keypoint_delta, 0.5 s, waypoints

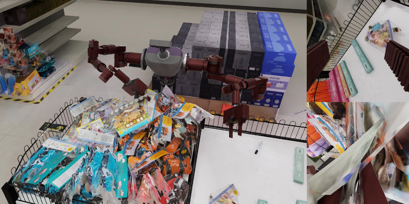R -33 938 1405, 70 72 -2, -56 56 61, 1. L 456 998 1138, -13 55 -83, -45 71 54, 60. Camera 1377, 0 56 83, 100 0 0

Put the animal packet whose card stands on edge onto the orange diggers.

R500501500521479478479521523 L501496499499499501499499500
